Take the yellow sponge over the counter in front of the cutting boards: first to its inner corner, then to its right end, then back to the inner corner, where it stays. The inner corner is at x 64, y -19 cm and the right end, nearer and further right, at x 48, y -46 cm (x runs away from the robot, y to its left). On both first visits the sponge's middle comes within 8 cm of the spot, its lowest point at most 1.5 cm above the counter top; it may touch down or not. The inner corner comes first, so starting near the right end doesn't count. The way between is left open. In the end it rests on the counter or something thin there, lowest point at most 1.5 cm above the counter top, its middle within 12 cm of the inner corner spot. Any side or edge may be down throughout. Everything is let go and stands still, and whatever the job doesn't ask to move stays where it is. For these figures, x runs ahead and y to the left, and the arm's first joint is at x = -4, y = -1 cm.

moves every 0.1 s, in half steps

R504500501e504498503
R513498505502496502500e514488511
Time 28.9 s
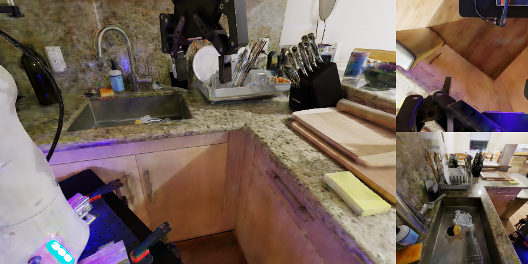C530 R502523328508599491428512568089e388451282

R530496512503490505500e532476523
R553494519506482509500e555462540
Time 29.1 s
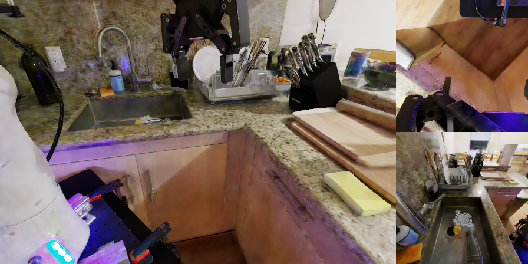C530 R503523328508599491426511567089e389450283

R578496527508476512500e582450558
R604502530509472514500e607442575
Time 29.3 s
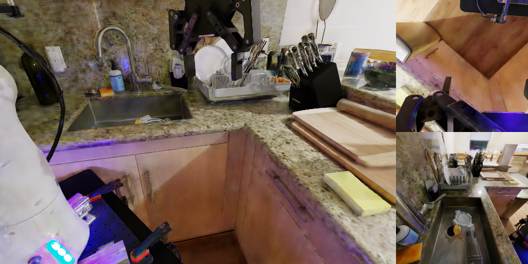C530 R507522330506600494422508562089e393447286

R628510531509468514500e632440593
R649520531509466514500e653444608
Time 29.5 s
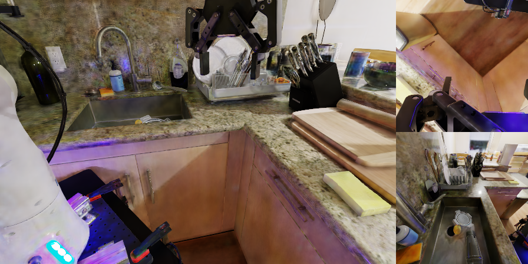C530 R515522333503600497417504556089e401443291

R668534527509462514500e672454618
R683548524508460512500e687470623
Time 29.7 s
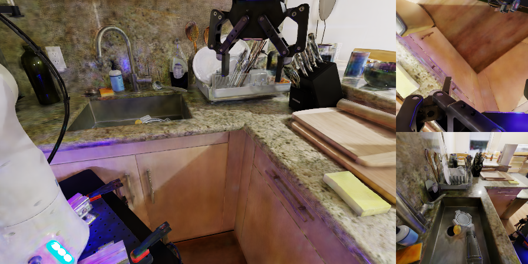C530 R525524335501600500412500548089e411440298

R696566519506458509500e699490623
R702582512505456505500e703512622
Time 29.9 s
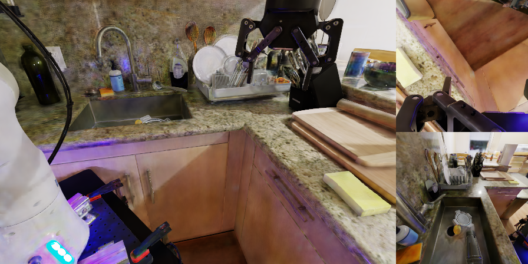C530 R538529337499600502408498538089e424439306

R703596506504456503500e704534618
R700610499502454500500e700556609
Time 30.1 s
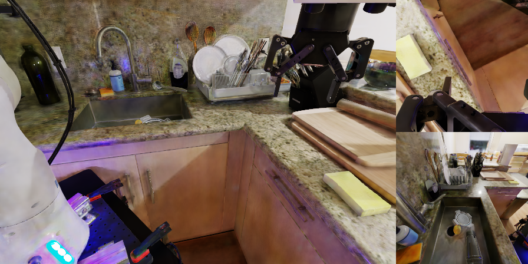C530 R551536337498600503404497528089e437440314

R691618495500454500500e690574599
R680624491498454498500e676588588
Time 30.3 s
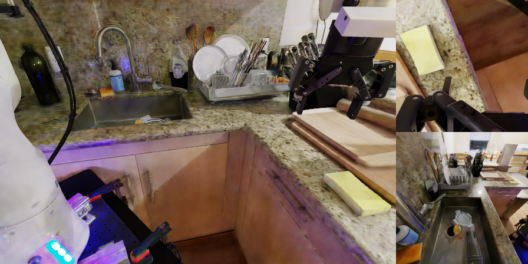C530 R563545336497600503402497517089e450445321

R664624489497456495500e659596578
R646620486497458495500e640600564
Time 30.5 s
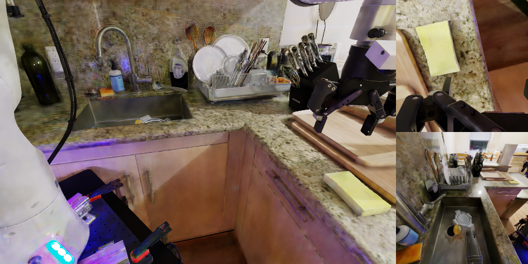C530 R574554335497600502400497507089e461451326

R626610483497462495500e618596551
R605594485497466495500e596588539
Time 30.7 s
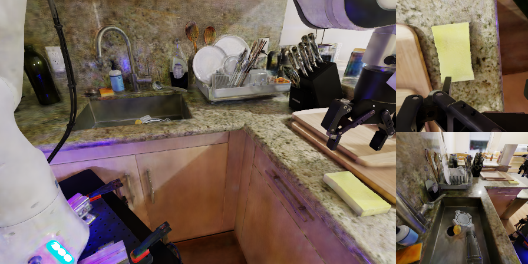C530 R581563334498600501400498498089e469457330

R584574487499472496500e574574528
R561548492499480496500e550552517
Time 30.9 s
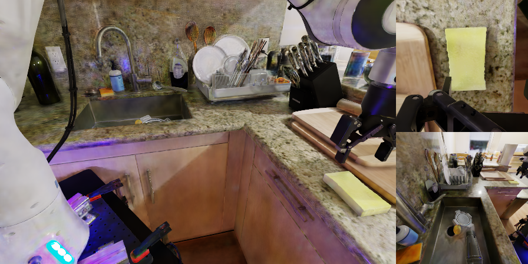C530 R586569333498600499400498491089e474462332

R542524496501488496500e529532508
R527506499503494496500
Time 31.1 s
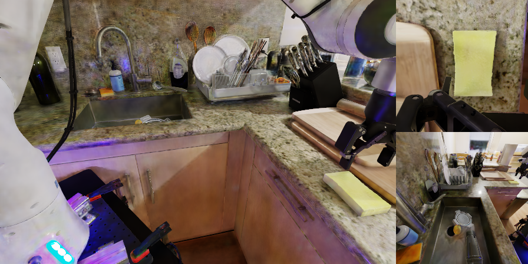C530 R589571333498600498401498488089e476465333

R518498500505496497500
R513496499
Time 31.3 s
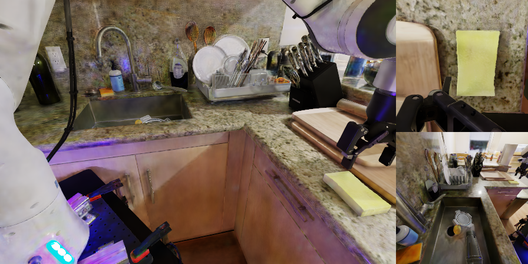C530 R590571333499600498401499488089e477465333

R509498498
R506500499
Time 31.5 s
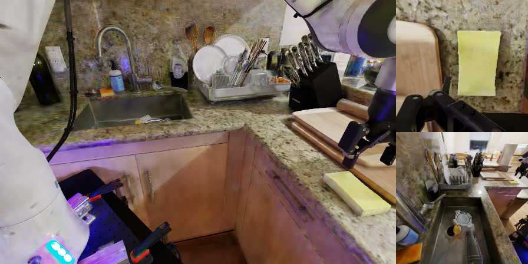C530 R590571333499600499401499487089e477465333

R506500499
R504502501
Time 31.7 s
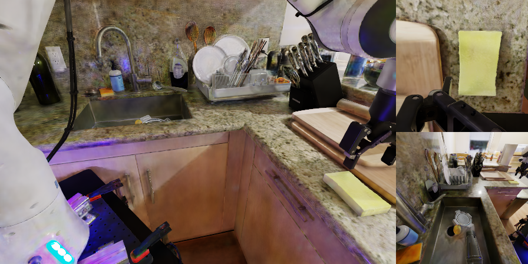C530 R590570332499600500401499487089e477465333

hold
hold
